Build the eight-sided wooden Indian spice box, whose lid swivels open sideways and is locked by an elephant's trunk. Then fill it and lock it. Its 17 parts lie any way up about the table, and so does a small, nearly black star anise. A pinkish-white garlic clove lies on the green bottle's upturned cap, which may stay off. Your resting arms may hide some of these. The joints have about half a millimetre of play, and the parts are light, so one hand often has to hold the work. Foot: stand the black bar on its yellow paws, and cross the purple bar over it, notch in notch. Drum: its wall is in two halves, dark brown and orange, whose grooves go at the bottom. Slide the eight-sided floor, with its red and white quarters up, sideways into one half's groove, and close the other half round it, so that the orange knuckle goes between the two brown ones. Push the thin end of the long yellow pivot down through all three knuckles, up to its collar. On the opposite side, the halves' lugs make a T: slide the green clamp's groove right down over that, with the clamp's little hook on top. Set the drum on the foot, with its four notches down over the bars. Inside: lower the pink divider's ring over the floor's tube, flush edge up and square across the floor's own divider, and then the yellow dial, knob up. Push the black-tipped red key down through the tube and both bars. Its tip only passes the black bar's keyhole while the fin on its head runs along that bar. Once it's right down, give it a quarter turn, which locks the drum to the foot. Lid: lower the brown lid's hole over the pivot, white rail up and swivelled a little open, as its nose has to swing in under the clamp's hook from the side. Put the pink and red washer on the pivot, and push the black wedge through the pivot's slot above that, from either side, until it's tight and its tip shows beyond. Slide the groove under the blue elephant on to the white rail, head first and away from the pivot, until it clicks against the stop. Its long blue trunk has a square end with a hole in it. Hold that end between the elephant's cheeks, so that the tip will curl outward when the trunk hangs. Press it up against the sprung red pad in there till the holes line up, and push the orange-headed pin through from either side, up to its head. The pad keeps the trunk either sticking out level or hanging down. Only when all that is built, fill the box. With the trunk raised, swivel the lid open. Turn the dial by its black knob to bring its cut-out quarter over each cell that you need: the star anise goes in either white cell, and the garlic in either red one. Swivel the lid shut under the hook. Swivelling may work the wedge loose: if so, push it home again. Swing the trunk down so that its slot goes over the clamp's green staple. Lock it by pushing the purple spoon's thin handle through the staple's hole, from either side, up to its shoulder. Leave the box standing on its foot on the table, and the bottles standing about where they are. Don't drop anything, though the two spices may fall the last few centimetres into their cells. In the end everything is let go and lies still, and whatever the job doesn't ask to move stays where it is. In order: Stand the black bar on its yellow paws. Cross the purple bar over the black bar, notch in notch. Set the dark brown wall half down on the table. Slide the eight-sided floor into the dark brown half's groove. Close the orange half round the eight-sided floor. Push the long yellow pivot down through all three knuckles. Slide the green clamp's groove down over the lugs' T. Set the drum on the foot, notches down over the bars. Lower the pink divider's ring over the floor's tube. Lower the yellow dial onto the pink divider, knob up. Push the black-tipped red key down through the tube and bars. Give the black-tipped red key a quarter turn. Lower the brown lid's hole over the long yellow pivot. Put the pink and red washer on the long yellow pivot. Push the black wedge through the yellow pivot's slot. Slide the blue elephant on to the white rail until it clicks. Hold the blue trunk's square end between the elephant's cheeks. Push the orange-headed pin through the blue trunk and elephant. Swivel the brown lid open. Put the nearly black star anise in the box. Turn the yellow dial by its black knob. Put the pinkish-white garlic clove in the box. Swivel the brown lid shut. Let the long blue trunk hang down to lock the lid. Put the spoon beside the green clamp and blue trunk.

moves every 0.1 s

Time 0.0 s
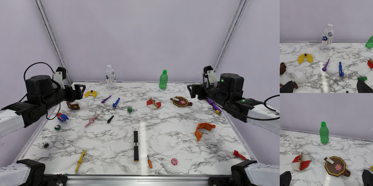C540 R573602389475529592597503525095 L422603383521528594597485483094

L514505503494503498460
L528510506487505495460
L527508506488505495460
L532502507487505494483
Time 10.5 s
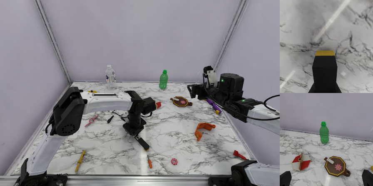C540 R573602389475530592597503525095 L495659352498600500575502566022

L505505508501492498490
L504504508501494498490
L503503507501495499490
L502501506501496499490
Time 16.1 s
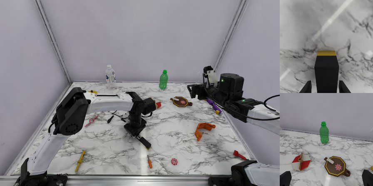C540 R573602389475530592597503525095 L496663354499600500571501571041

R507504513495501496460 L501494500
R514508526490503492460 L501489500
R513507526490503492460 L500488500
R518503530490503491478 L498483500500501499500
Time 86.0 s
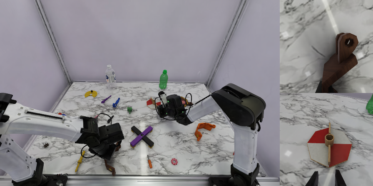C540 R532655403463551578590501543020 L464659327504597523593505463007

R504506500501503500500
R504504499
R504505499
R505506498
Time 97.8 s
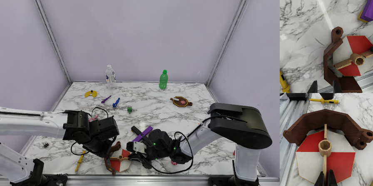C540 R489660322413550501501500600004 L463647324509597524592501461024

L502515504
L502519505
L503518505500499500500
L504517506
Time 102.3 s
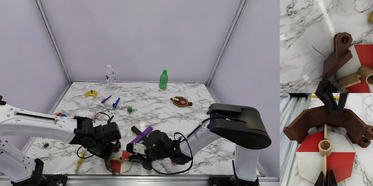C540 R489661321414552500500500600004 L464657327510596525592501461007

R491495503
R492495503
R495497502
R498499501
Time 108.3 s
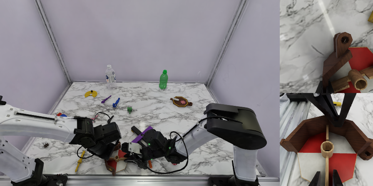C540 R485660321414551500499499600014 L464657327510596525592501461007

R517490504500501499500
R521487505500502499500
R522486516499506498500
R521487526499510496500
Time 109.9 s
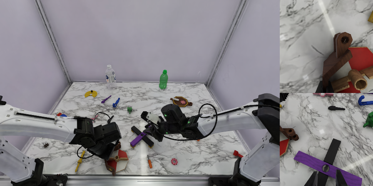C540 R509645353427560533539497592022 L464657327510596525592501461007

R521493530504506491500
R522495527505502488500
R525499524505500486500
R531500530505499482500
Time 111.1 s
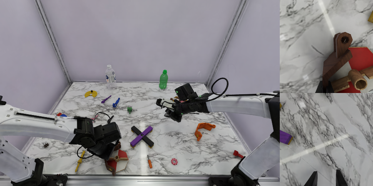C540 R538643377456579542535473590022 L464657327510596525592501461007

R540510507494485481500
R540511504493485482500
R540510500491483483500
R540509495490482484500
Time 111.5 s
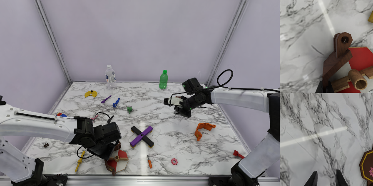C540 R552643381466587536523470593022 L464657327510596525592501461007

R541508493488482485500
R542505490487481487500
R542504487486480489500
R542503483485480490500
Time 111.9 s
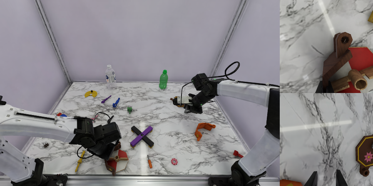C540 R567642382474593527509474596022 L464657327510596525592501461007

R527505483487483493500
R525503479486482496500
R526501477485482498500
R534497477484481498500
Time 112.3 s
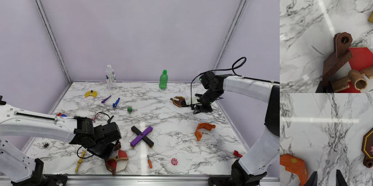C540 R578641379477596518496481598022 L464657327510596525592501461007

R526498481486485499500
R523501476485483501500
R520504471484482503500
R522505470484482505500
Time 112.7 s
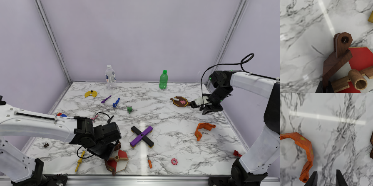C540 R589640376478597508485489598022 L464657327510596525592501461007

R519504475486486505500
R506509481489488505500
R494514486491490505500
R490517489492493504500
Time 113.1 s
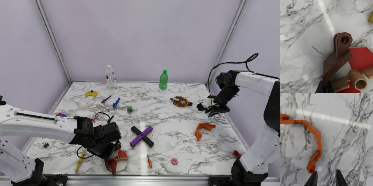C540 R594641373478597502478493597022 L464657327510596525592501461007

R490519489492495504500
R490521489492496504500
R491521489492496504500
R490521490492496504500
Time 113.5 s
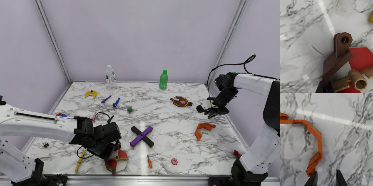C540 R594644372478597501477494597022 L464657327510596525592501461007

R490520490493497504500
R490519490493497504500
R490516490493497504500
R490513490493497504500
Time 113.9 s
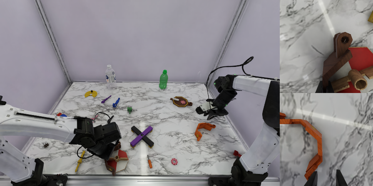C540 R594646372478597501477493597022 L464657327510596525592501461007

R490511490493497504500
R490511489492497504500
R490511488492497504500
R490511488492497504500
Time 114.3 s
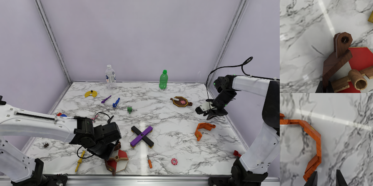C540 R593647372477597500476494597022 L464657327510596525592501461007

R491509488492497504500
R494505490494498503500
R497501493496499502500
R499499496
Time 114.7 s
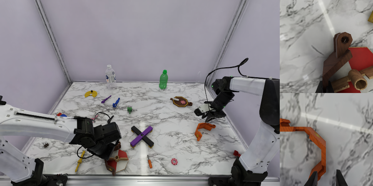C540 R591649370474596495474498597022 L464657327510596525592501461007

R500499497
hold
hold
hold
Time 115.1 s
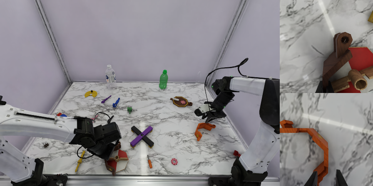C540 R591649369474596493474499597022 L464657327510596525592501461007

hold
R499508501
R497514500500500498500
R496519500
R496518502
R498516505
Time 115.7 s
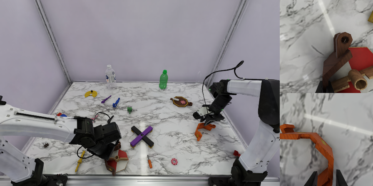C540 R589653368474596491472501596022 L464657327510596525592501461007

R500513507503502498500
R500513505502502498500
R500513505502502498500
R500512506502502498500
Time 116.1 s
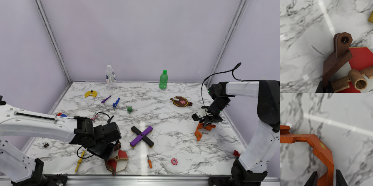C540 R589656367474596491472501596022 L464657327510596525592501461007

R499512506502502498500
R500510506502502498500
R501507505502502498500
R502505505502502498500
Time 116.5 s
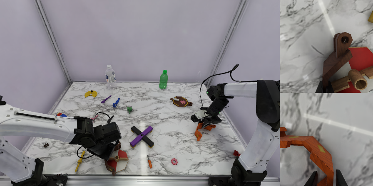C540 R588658368474596491472501596022 L464657327510596525592501461007

R502504505502502498500
R502503505501502498500
R502503504501502498500
R502503504
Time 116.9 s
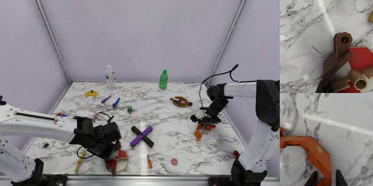C540 R588659368474596492473500596022 L464657327510596525592501461007

R502502503
R502501502
R502501500
hold
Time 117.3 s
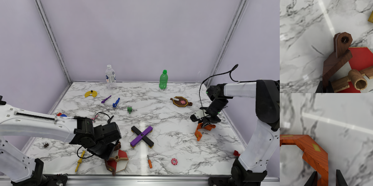C540 R588659369475597493474500597022 L464657327510596525592501461007

hold
hold
R500500499500500500477
R500500499500500500477
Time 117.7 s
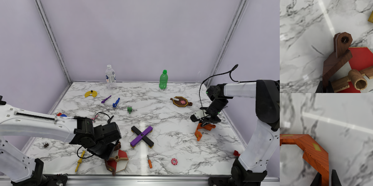C540 R589659369475597493474500597009 L464657327510596525592501461007

R500500500500500500489
R500500500500500500494
R500500500500500500494
R500499500500500500494
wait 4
R496486503501500501494 L499501500500500500521
R493473506 L499500500500500500521
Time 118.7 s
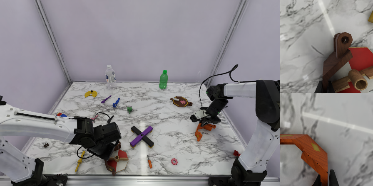C540 R588659369476597493474501597006 L463657326509596525592501461017

R481469514504498503494 L500499500500500500518
R470466523507498504494 L503495501
R465470526509498506494 L504494501
R461472525508498508494 L503490500
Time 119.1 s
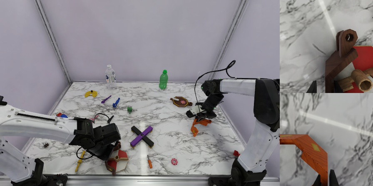C540 R581653373475597496470496595006 L463658326509597524592501461026

R459473525507499509494 L503487498
R458475525507499510494 L503484497
R455476523506498510494 L504478498500500498500
R453477520506498511494 L507472499500499496500
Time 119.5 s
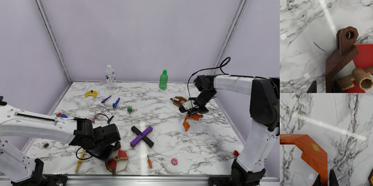C540 R570648378471596500467490594007 L462658326507597524592502461026

R454476521507498511494 L510467500500499494500
R452474520507498512494 L520469505500496489500
R451473520507498512494 L528474510499494485500
R452473520507498512494 L532478514498492483500
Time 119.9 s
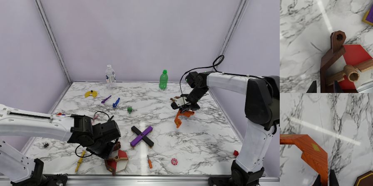C540 R557644381465594502464485592007 L465653326512597523593497463026

R450472517506498513494 L538478518499492480500
R449472514506497514494 L542478523499491478500
R450472513506497514494 L543478524499491478500
R449470510506497514494 L545477526499492477500
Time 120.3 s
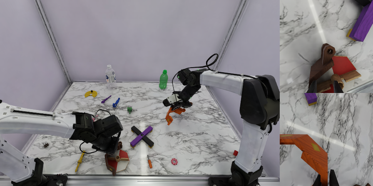C540 R545640382459591503462480590007 L472652330524594523594483471026

R448469509506496514494 L545474528499492476500
R449469508505496514494 L544473528500492476500
R448468506505496515494 L546470531500492474537
R448468504504496515494 L548466534501493473537
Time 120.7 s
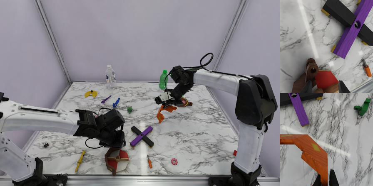C540 R532635381452588503459475588007 L481651335538590523592467479051

R456471504504497513494 L543467531501494476523
R468475506504498511494 L543462534502494474500
R481479508503499509494 L544459535502494472500
R488482509503500508494 L538461532502495475500
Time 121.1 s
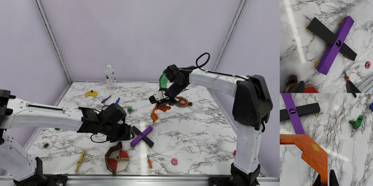C540 R525633380449586502458473587007 L489648343551582525586451485063

R489483510503500508494 L538457536503496474500
R490483509503500508494 L539452538503496472500
R490483509503499508494 L535454535503497475500
R491484509503499507494 L534450538504497473500
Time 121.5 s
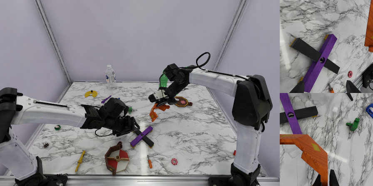C540 R523630380446584503459471586007 L495643350563572528577437489063

R494489507503500505494 L532447538505498471500
R498495505 L528450534506498474500
L527445538507499473500
R502502500 L526442538507499472500
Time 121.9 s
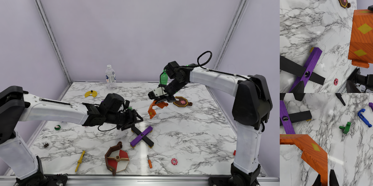C540 R522628382443582505460467586007 L500638358574560531565424491063

R502502499 L523444535507500474500
R502502498 L519445536508500474500
R501502498 L517447533509501475500
R501502498 L516448532510501475500
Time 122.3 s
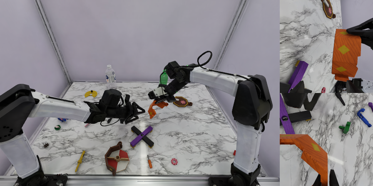C540 R522628382443582505460467586007 L503632366582546534551415491063

R501502498 L513454526509501480500
R501502498 L515461519508502484500
R501502498 L515468513508502487500
R501502498 L515474513507502489500
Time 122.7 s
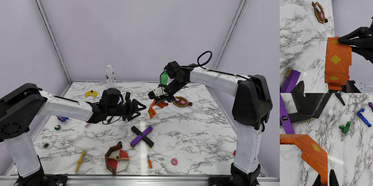C540 R522628382443582505460467586007 L505631370586538535544411489063

R501502498 L514476512507502491500
R501502499 L514476511506502491500
L514474510507502492500
L515474510507502491500
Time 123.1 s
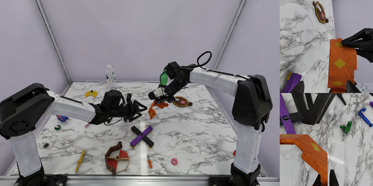C540 R522629382443582504460468586007 L506633371586537535543410489063

L514474509507502492500
L513472508507502492500
L512470507506502492500
L512468507507502492500
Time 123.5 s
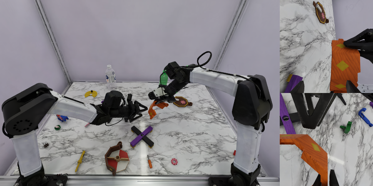C540 R522629382443582504460468586007 L507634371586536535542410489063

L511468507506502492500
L511470506506502493500
L509474505505501494500
L505483502504501496500
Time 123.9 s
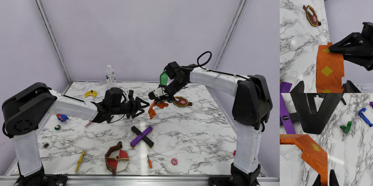C540 R522629382443582504460468586007 L510628373589530535537408484063

L502493500
L500497499
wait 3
L505501503
L510502505
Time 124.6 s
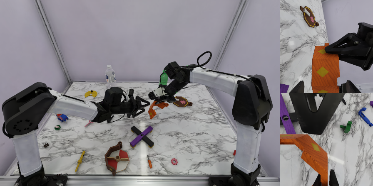C540 R522629382443582504460468586007 L510627373589529535536408483063

L512502506501499501500
L512508506
L510512505499498502500
L509513505499498503500
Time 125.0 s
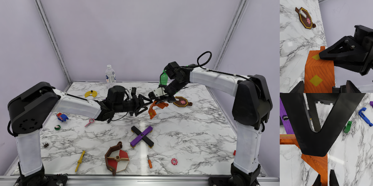C540 R522629382443582504460468586007 L514626375590527535534408482063

L508512506499498502500
L508511507499498502500
L508511507499497502500
L506511505499498502500
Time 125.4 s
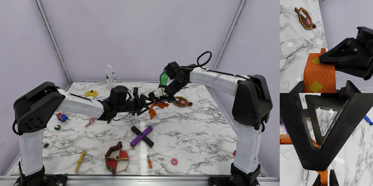C540 R523629382444583505460468586007 L516627377590527536535408482063

R499498499 L504510503499498502500
R498498499 L503509501498498502500
R498498499 L503509501499498502500
R498497499 L503509501
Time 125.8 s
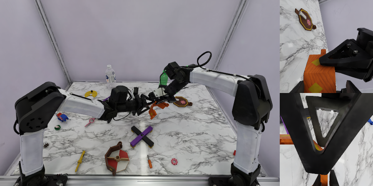C540 R523629382444583505460468586007 L516627377589527536535408482063

R498498499 L502509501498499502500
R498498499 L502509500
R497497499 L501508499
R497497499 L500507498
